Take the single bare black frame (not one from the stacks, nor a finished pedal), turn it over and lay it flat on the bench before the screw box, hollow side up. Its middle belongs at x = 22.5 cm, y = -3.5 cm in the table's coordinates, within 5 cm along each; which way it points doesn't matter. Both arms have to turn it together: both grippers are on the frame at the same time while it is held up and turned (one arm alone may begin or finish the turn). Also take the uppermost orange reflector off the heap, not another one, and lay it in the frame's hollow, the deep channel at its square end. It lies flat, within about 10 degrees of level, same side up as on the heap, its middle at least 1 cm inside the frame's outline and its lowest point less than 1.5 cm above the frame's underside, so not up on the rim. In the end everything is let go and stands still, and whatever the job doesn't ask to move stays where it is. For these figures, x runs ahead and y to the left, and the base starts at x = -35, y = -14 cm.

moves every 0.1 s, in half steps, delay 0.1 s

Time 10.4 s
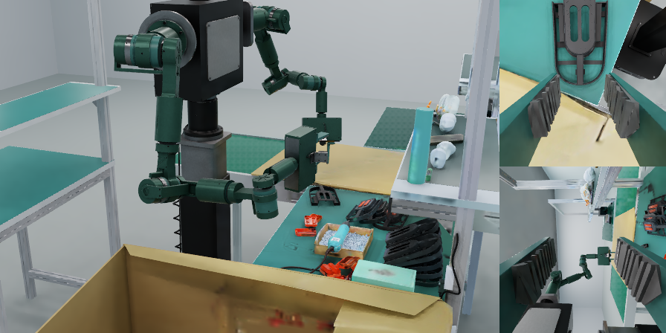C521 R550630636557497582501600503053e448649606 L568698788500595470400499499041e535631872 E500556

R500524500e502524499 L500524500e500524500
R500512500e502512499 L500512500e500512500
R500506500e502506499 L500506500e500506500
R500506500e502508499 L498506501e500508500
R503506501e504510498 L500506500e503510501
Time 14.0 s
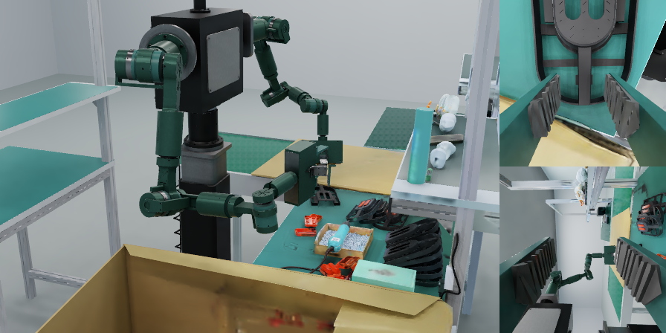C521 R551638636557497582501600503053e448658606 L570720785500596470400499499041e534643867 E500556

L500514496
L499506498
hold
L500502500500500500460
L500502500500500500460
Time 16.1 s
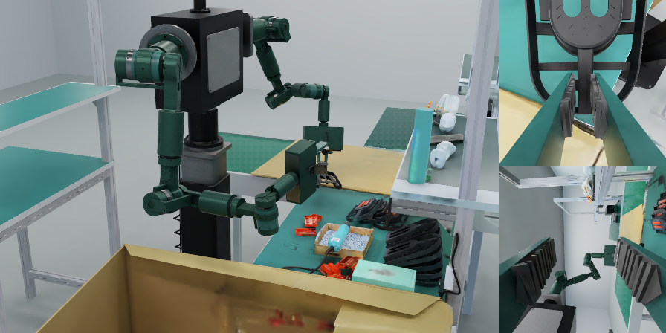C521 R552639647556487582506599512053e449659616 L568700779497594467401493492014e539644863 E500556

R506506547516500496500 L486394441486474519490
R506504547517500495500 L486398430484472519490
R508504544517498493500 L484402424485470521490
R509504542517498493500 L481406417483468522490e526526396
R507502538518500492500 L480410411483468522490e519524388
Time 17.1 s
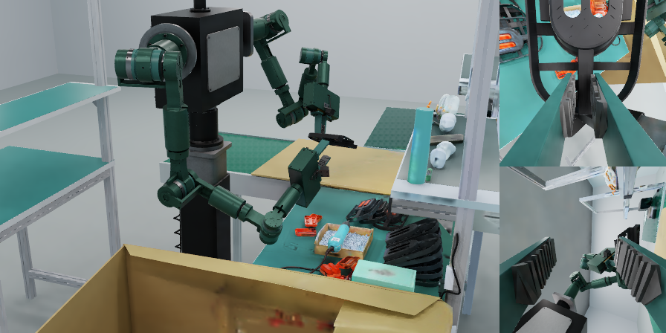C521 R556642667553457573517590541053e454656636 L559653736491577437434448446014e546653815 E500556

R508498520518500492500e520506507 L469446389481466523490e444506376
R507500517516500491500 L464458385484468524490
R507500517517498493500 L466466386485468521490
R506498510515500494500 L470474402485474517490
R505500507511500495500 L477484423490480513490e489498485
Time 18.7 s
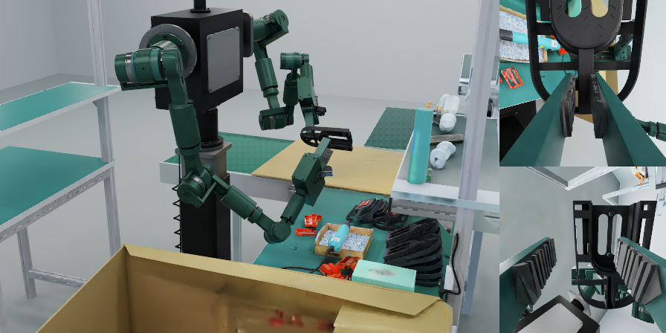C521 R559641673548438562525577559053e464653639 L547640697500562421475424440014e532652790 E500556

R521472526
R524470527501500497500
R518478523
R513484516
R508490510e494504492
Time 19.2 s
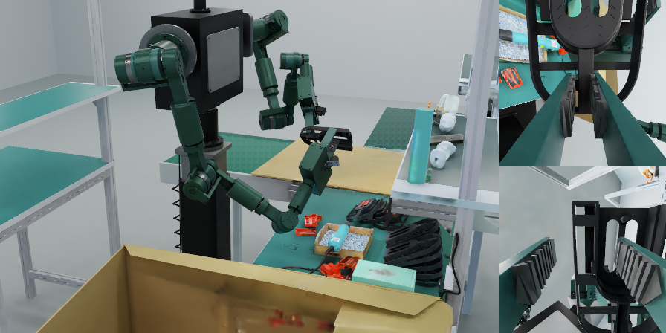C521 R564635678548437561526576559053e467652642 L547640697500562421475424440014e532652790 E500556

R505494507e493506488
hold
hold
R500500500500500500460
R500502500500500500460
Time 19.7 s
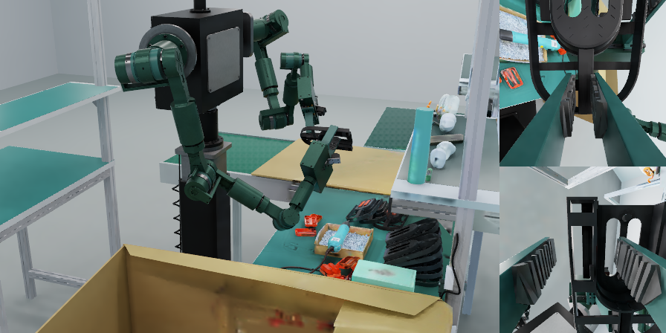C521 R565633680547437561525576559049e467652641 L547640697500562421475424440014e532652790 E500556

R500502500500500500460
R500500500500500500468
R500500500500500500476
R500502500501500502476
R500500500501500502476
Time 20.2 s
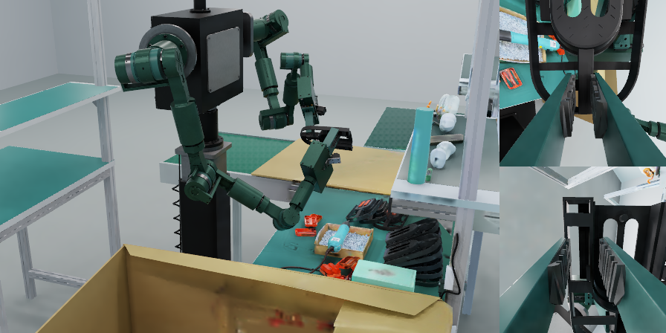C521 R565633680547437561526577559025e467652641 L547640696500561421475423441014e532652790 E500556

hold
hold
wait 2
R501500502493500503490 L501502502493500503490
R502498504485500506490 L501502502485500506490
R502498506474500511490 L499506503475500513490e485528580
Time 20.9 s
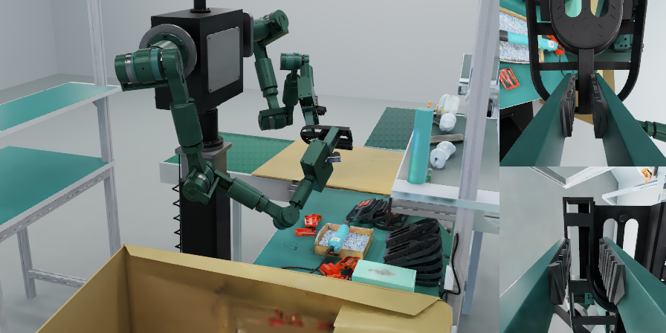C521 R565633680548440564524579556025e464653640 L547639696499558419476421444014e530653793 E500556

R504496509466500512490 L499508503467500516490e475530601
R503496512460500514490 L500510504463500515490
R503498512457502518490e468518438 L499508503461500516490
R503500512457502516490e481514428 L499510503460498519490
R503500512457500516490 L499510503460498519490
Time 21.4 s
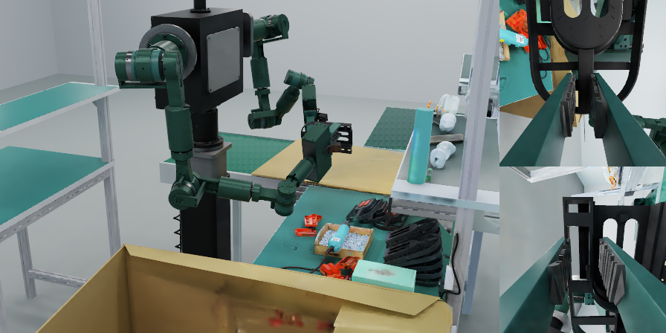C521 R566631683555471578512596527025e456657630 L547640696493528404488404473014e521659815 E500556

R505500513457500516490 L499508503460500519490e489498578
R506500510456500514490 L501508502459500517490e517496573
R505500511459500515490 L501506502459498517490
R506500510459500515490 L501508502460498519490
R509502511457500516490 L504506500458500519490
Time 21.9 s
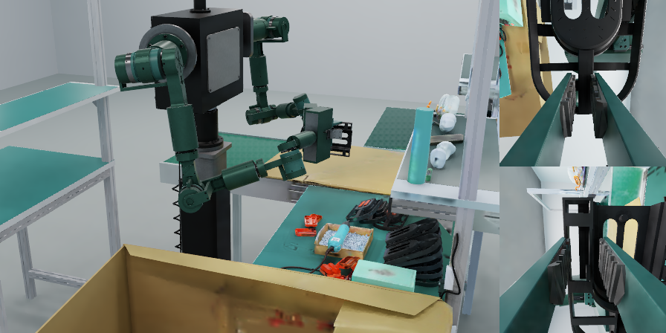C521 R567632687556512582496599488025e464654613 L547642696492489401504401511014e518659830 E500556

R509502511456502514490 L501500497455500521490
R508500510458502513490 L499498498456498520490
R506500510459500515490 L499498498458500519490
R508502510464500513490 L501498497463500515490
R508500508469500508490 L501500497469498513490
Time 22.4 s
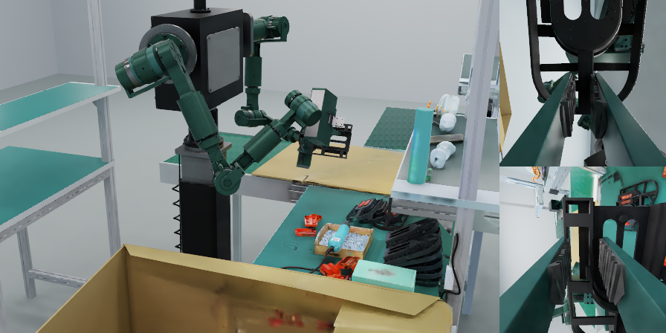C521 R568634690551550570481586452025e485643610 L546643695497453412519413546014e507659814 E500556

R505500507477500507490 L501498497476500510490
R504498505484498504490 L504498498483500507490e527500480
R503500503492500501490 L502500499493500503490e521502498
hold
L500500500500500500526
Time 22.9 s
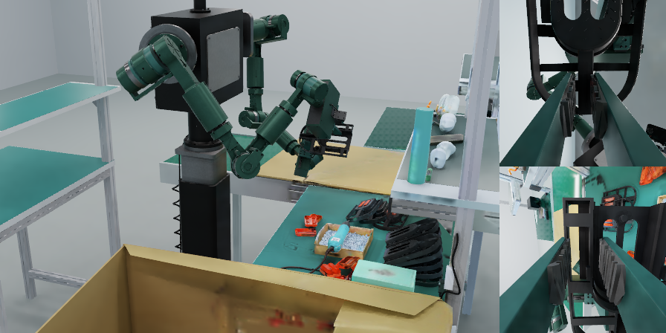C521 R569634691547563561476576440025e495635613 L546643695500439421524423559014e510658806 E500556

L500500500500500500526
L500500500500500500520
L500502500500500500509
hold
hold
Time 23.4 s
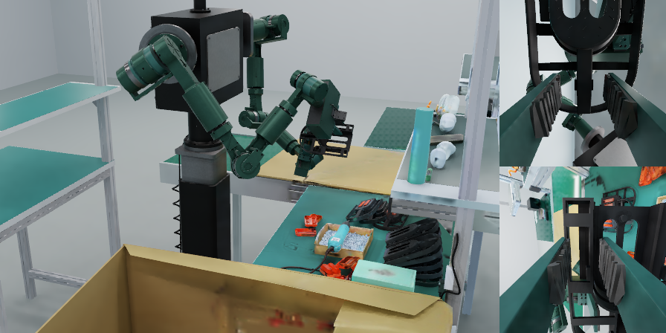C521 R569634690548563561476576440025e495635613 L546643695500439421524423559039e510659807 E500556

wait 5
R498498496 L500526530
R496496495 L500548563
R481510486494504507490 L514542592507494484500
R467524477486510512490 L528526605513490469500
R460550476475518519490 L530518600516488461500
R455572480471522523490 L528514588517488458500
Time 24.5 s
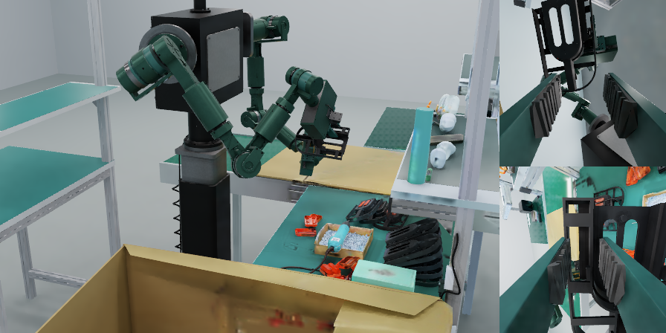C521 R564637687547570553468570436025e495635613 L550651715495444417509417556039e511660821 E500556

R454584482469522524490 L525510576517488458500
R454588482469522524490 L524508568517488458500
R455594484469522524490 L523506562516490459500
R455600486469520524490 L524504557517488458500
R458606487471520523490 L521502552517488458500
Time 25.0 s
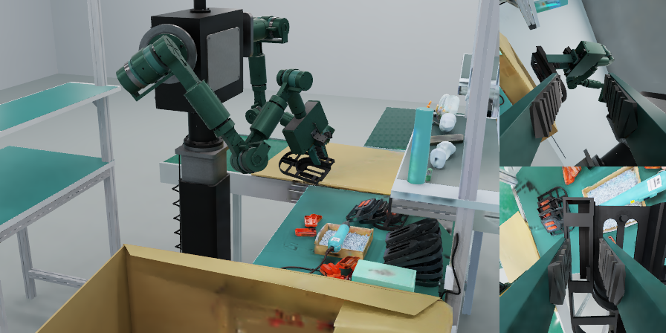C521 R552660682537590521441540430025e494635622 L556652734485461409470414542039e515657840 E500556

R459608489472520522490 L519502551517488458500
R461610490476518521490 L520502548517488458500
R466610492477516518490 L519502546517488458500e493486542
R471612493478514515490 L517500536514490466500e493488531
R474612495482512514490 L513500527510492472500
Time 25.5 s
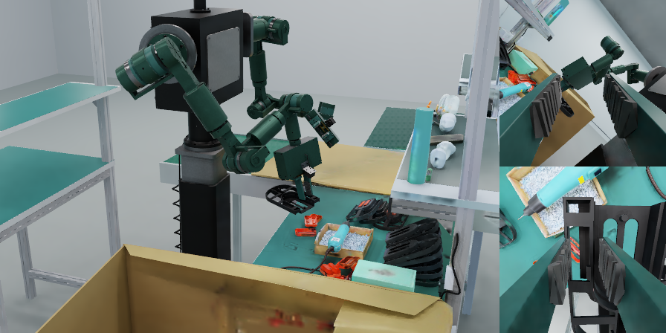C521 R543689678520598493424511435025e489639632 L562652746485481403436427524039e515653854 E500556

R481600497489508511490 L508500520508496482500
R487584499494506507490 L505500513506498489500
R493562499495504504490 L502502506502498495500
R496548500
R498530501
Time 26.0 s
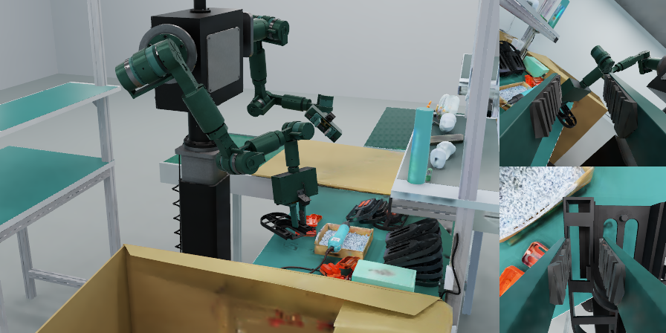C521 R539711678512598484420500440025e485641637 L563651750485488402426435519039e514651858 E500556

R498518501
R500508500
hold
hold
hold
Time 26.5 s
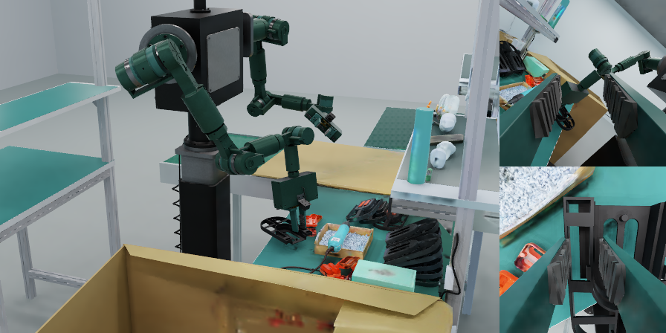C521 R539714678512598484420500439025e484642638 L563651750486488402426435519039e514651858 E500556

R500506500
R501508502
R501508502
R503510501
R502508499
R501506502
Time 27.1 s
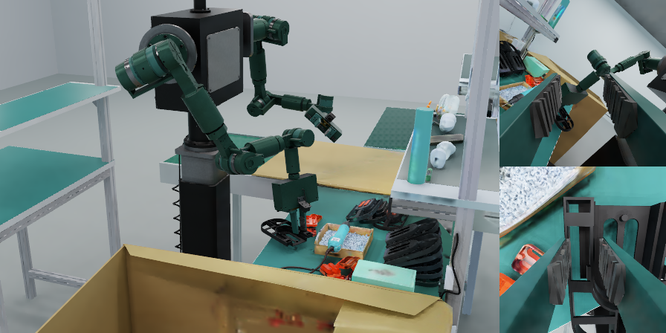C521 R539716678512598484420500440025e484641638 L563651750486488402426435519039e514651858 E500556

R503508501e510494494
R503508501e511494491
R504508500
R502506499
R500506500
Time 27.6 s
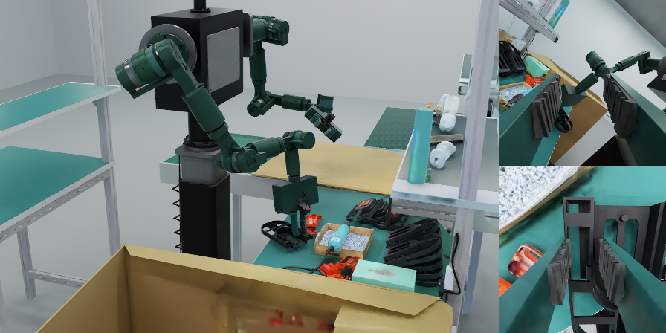C521 R539718678512598484420500440025e486641638 L563651750486488402426435519039e514651858 E500556

R503508501
R503510501
R501510502
R500506500
R500506500e510494492
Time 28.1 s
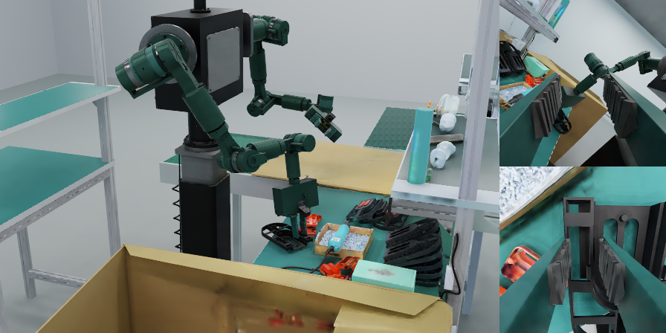C521 R539720678512598484420499440025e486640638 L563651750486488402426435519039e514651858 E500556

R500508500e510494494
R503506501
R502506499
R500508500
R500506500
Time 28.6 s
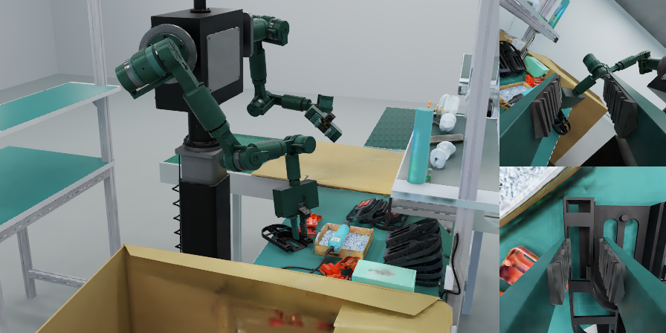C521 R540722678512598484420499440025e487640638 L563651750486488402426435519039e514651858 E500556

R500506500
R500500500
R500500500
hold
hold
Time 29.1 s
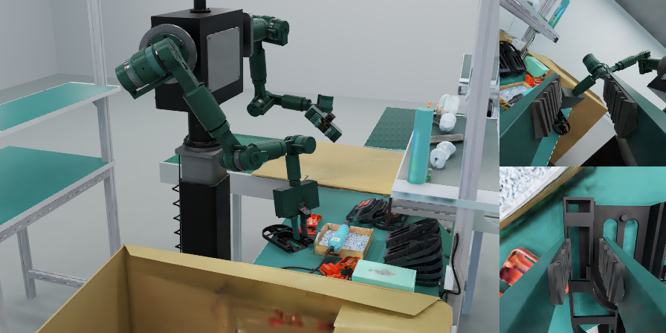C521 R540722678512598484420500440025e487640638 L563651750486488402426435519039e514651858 E500556

hold
R500502500500500500520
R500502500500500500520
R500500500500500500516
R500500500500500500505
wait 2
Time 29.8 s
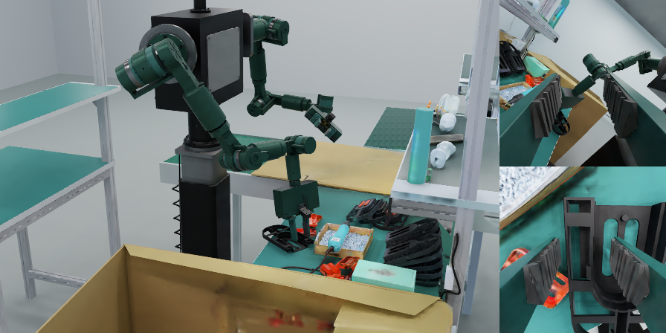C521 R540722679512598484420500440044e487639638 L563651750486488402426435519039e514651858 E500556

hold
R497480503
R494458507
R495422504501494502511
R498396501501490502511
R515392479503486501514
R526398459503482503510
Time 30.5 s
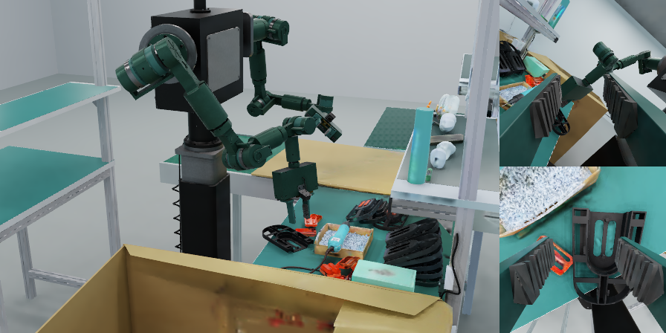C521 R539704679512598486424500435058e490637634 L563651750486488402426435519039e514651858 E500556

R539414436502480504515
R547428424503480503511
R554446411503480503509
R558460405504480505500
R561476401504482505500
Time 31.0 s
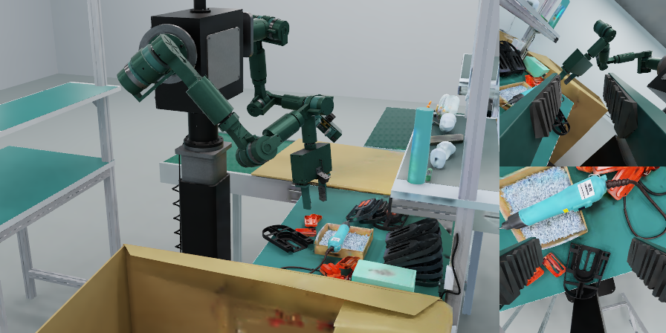C521 R550685660511599490438499421079e499630618 L563651750486488402426435519039e514651858 E500556

R560488399503482503500
R559510402502482504500e505482448
R559526402502484504500e503486460
R549556419503488501500
R539578432503490501500
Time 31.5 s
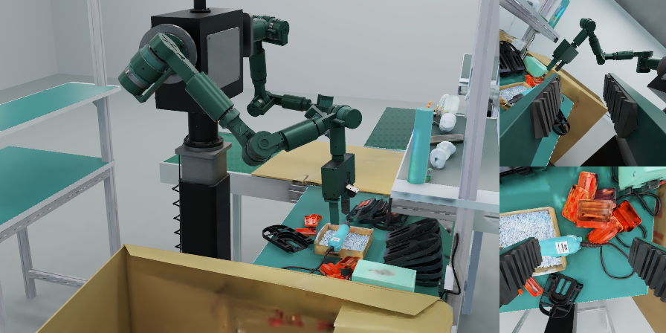C521 R566687635508599494453499412080e502624604 L563651750486488402426435519039e514651858 E500556

R523584460
R509582485
R501558497
R498536501
R501516502
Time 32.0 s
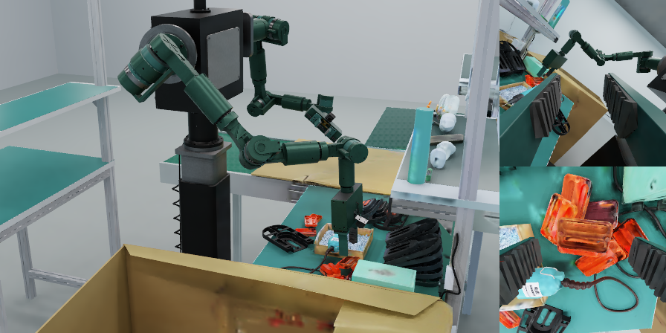C521 R570705628508600496456500410080e501626604 L563651750486488402426435519039e514651858 E500556

R501506502
hold
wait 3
R503506501488510498500
R505510502480520498500
R504514505484514498500
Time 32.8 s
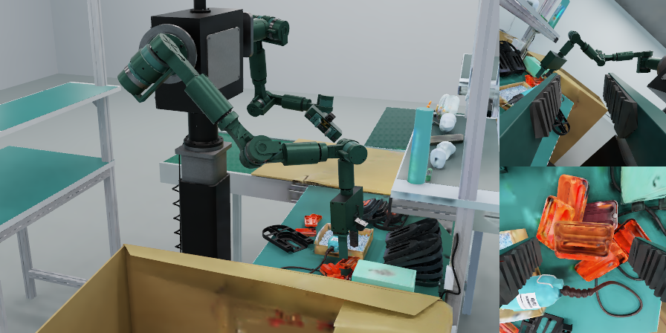C521 R570708628508599490451495413080e501626606 L563651750486488402426435519039e514651858 E500556

R503518501488510498500
R502524499493506499500
R502524499
R500522500
R499520498
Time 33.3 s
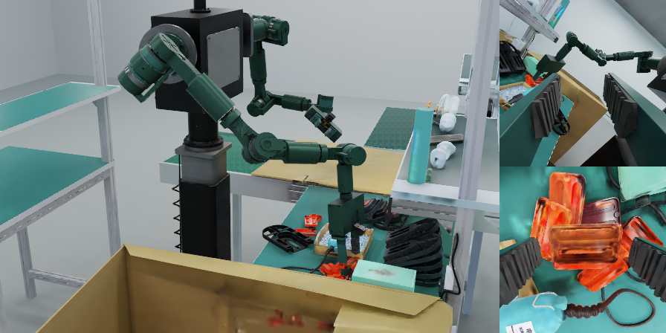C521 R571712628508598482445490417080e503626613 L563651750486488402426435519039e514651858 E500556

R501512497
R502508499
R500504500
hold
R499502498500500500460
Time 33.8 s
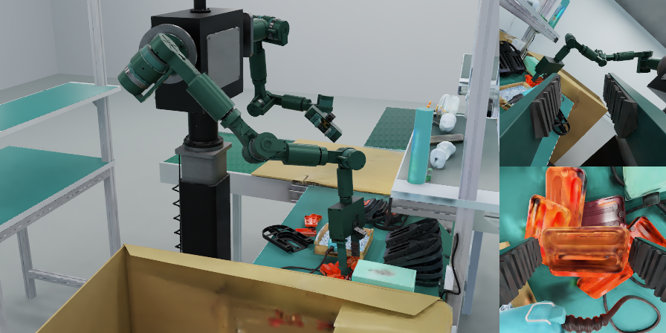C521 R571715628509598482445490417080e503626614 L563651750486488402426435519039e514651858 E500556

R500502500500500500460
R500502500500500500460
R501500502500498500460
R500500500500500500460
R500502500500500500460
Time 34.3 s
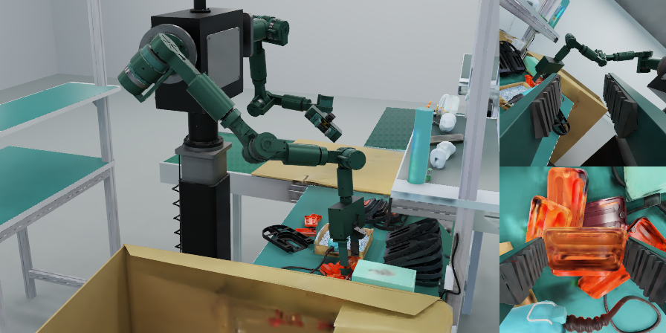C521 R571715628509598482445490417068e503626613 L563651750486488402426435519039e514651858 E500556

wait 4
R500482500
R500464500
R497436503500496500490
R492414508500494500490
R478406524503480501490
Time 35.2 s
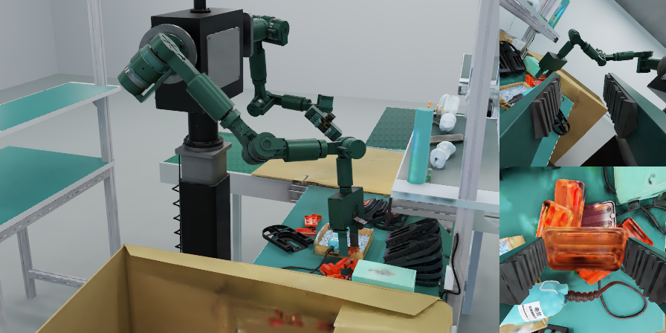C521 R570705629509598482447490416068e502625610 L563651750486488402426435519039e514651858 E500556

R464406543503466503490
R453428554503458503490
R449450560503454503490
R447470561504454505490e489516500
R447480561504454505490e487518505
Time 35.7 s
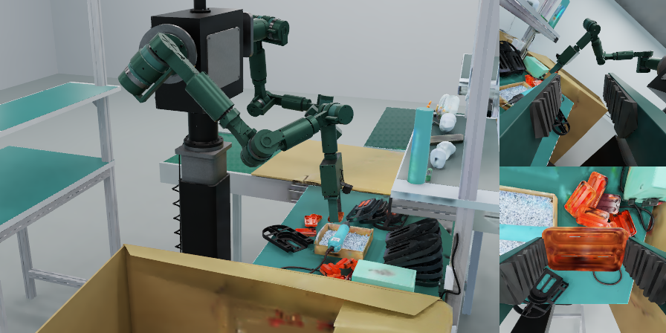C521 R560685641512599489479492403067e502625604 L563651750486488402426435519039e514651858 E500556

R443494562506454504490
R445500566506452504490
R446512563503454503490
R446520563503454503490
R444540564504452505490
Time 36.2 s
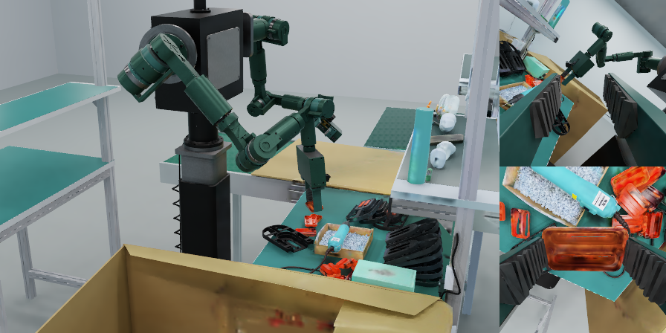C521 R546685658511599497522495403067e498629606 L563651750486488402426435519039e514651858 E500556

R445554566506452504490
R452580557503460503490
R459600547503468503490
R473592529503480503490
R486576512501490502490e467532516
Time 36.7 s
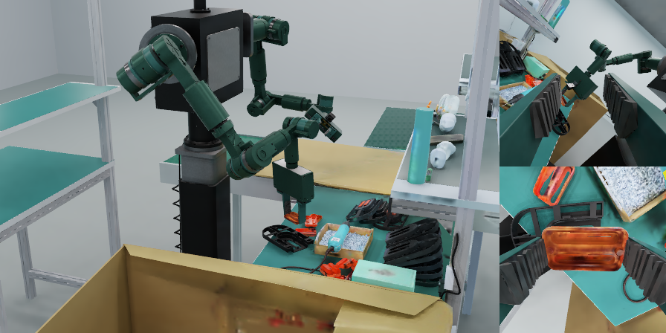C521 R534704673507600505556500417067e493635610 L563651750486488402426435519039e514651858 E500556

R495554504e476524514
R495538504
R498518501
R500506500
hold
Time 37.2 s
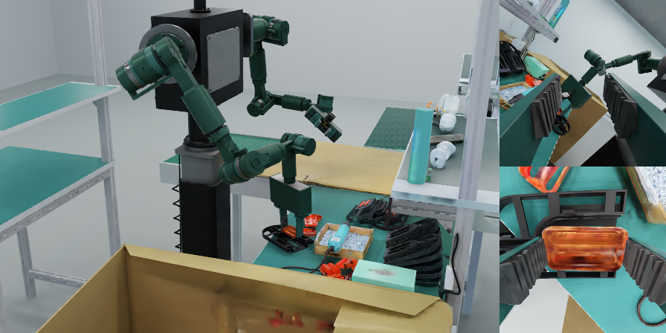C521 R533714674507600505559500419067e488640612 L563651750486488402426435519039e514651858 E500556

hold
R500512500500496500490
R502526499499492498490
R502532499
R500534500
R500528500
